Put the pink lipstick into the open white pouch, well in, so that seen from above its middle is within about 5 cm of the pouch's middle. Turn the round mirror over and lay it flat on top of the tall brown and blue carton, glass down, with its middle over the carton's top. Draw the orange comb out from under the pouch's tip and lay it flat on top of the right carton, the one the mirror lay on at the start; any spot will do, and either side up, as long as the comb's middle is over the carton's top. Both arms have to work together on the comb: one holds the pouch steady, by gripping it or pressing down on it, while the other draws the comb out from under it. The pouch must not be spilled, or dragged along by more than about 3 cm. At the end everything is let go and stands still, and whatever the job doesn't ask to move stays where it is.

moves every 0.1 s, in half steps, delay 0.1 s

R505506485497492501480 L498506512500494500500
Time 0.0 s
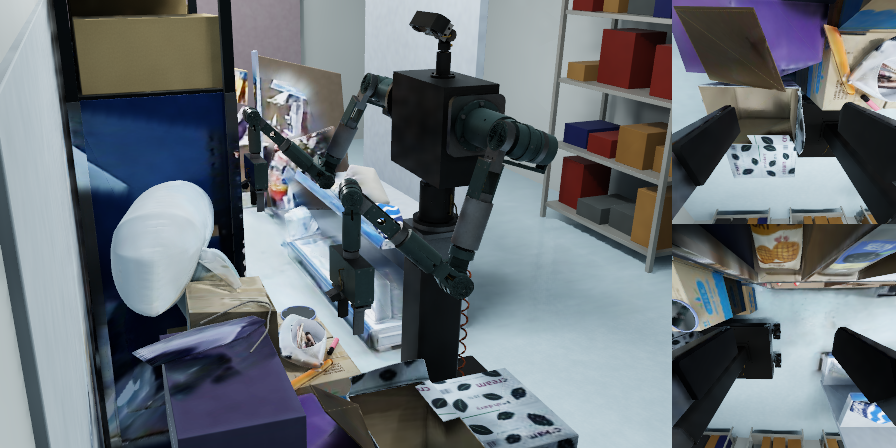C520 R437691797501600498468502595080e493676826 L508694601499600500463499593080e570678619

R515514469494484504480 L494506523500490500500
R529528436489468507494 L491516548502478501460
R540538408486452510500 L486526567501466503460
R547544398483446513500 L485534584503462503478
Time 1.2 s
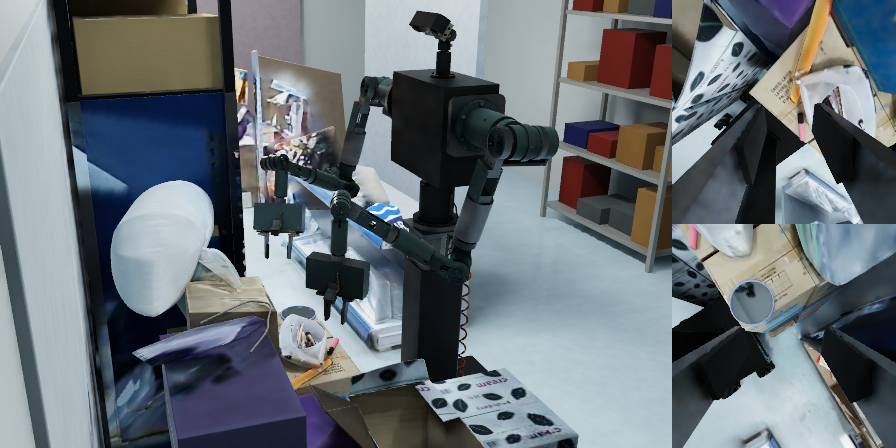C520 R458715738497591459401503515061e512684826 L499716646496600501406496534036e576684654

R547556404492470505500 L491552584502490501500e520508497
R543556411496484501500 L494550570
R540556419 L496548564
R531540443 L496532545e502504477
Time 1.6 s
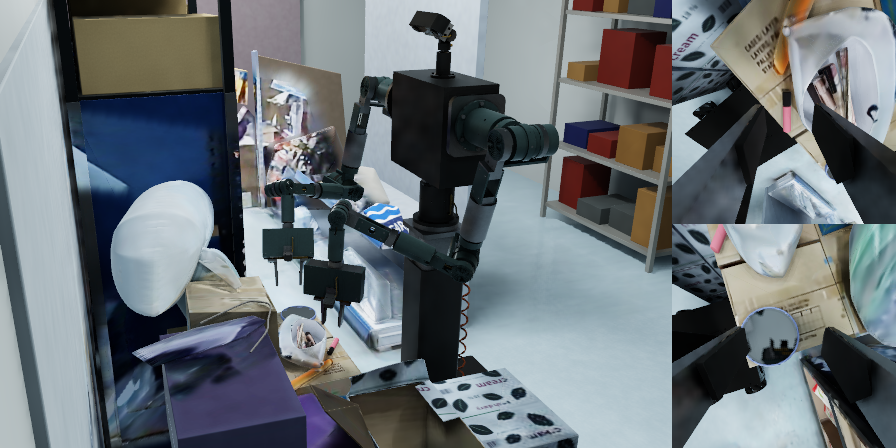C520 R467727718502588453400500496061e515685819 L497727663495600501404495526036e580685658

R521524465 L498518529e494506457
R510512484 L497506508
R508502496
R504500499 L497496501
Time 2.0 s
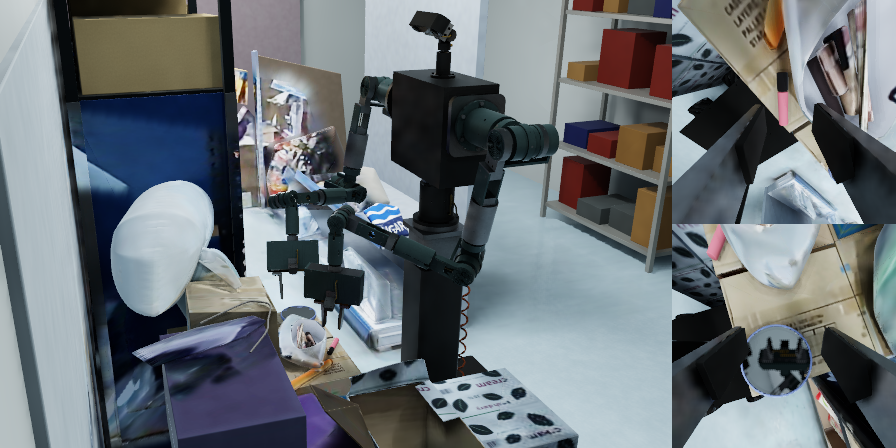C520 R470732711503588453400501495061e517685814 L498732668496600501404495526036e581686655

R504500501 L497496501
R504500501 L498496499
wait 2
R507516492 L507500517500500500489
R512532483 L516500533500498500489
R515548476 L518506534e506504479
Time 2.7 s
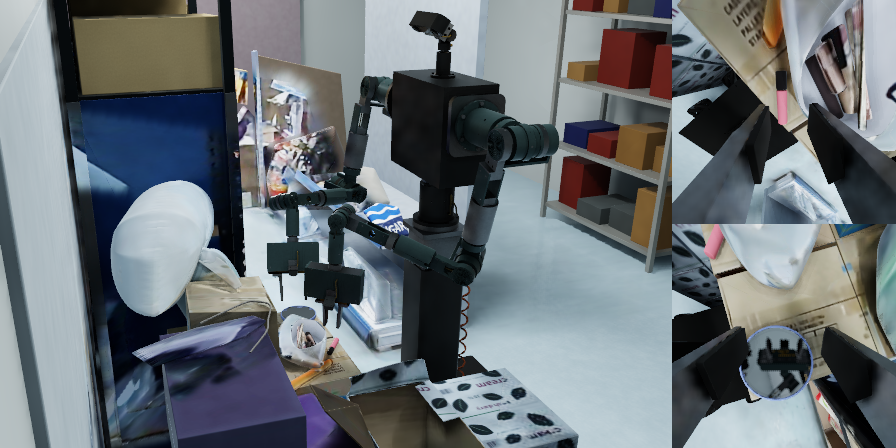C520 R470734710502588453400500496061e518685813 L498731670495600501404495526028e581686654

R517558470502500501500 L515510529e499506461
R514552473 L507524511
R506542477 L499538502
R501524503 L500544500e499502461
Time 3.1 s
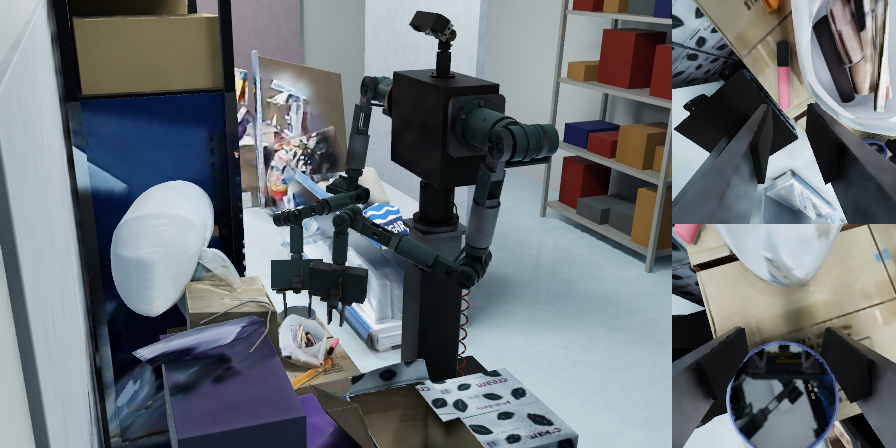C520 R473745704502589454400500496061e520684810 L500735676494600501404494526026e582687651

R501510526 L500546500e496500452
R501502532 L498542493
R499496533 L499540497
R499474521497502497500 L500528500
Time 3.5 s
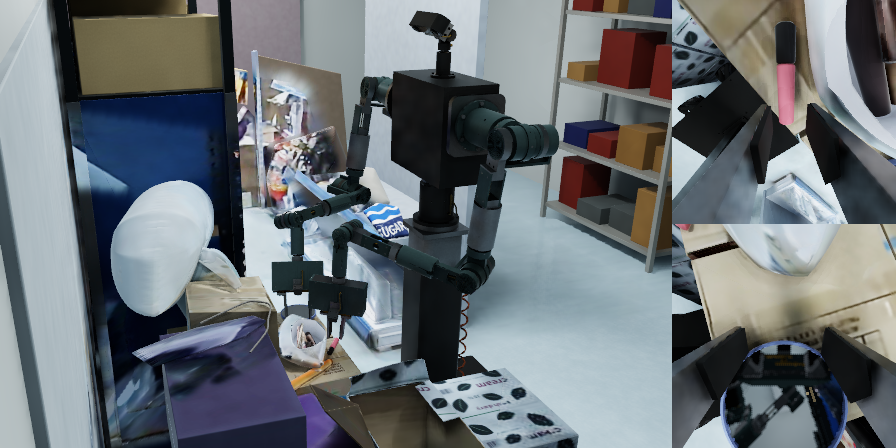C520 R473746707502588453400500495061e521685812 L500744676495600501404495526026e582687644

R499452508495506492500 L501516498e491498471
R494462523479522469473 L500508500e489496466
R490480541466538447473 L498502495
R486496561463544438492 L499500497500500500474
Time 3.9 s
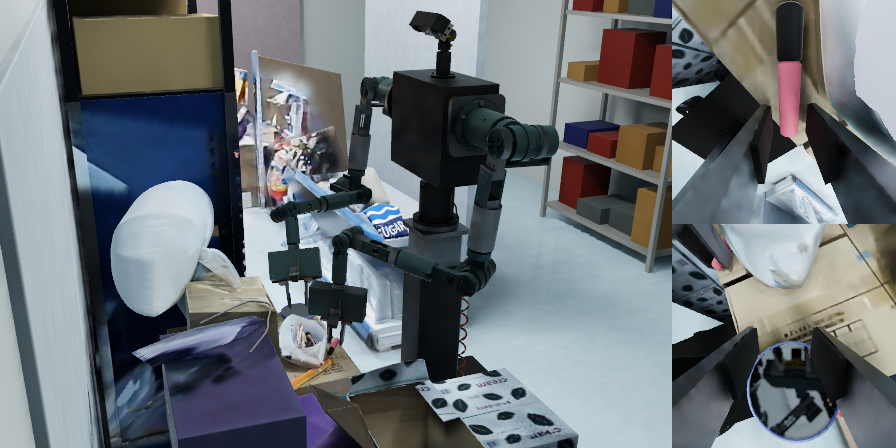C520 R472738712511580441402518506040e523686817 L500748676495600501403495525026e581687641

R488498564459548432500 L500500500500500500474
R486502567457550429500 L500492500500500500486e493498483
R487502565457548431500 L500486500500500500487e492496482
R486504563459548432500 L503452499499500502487
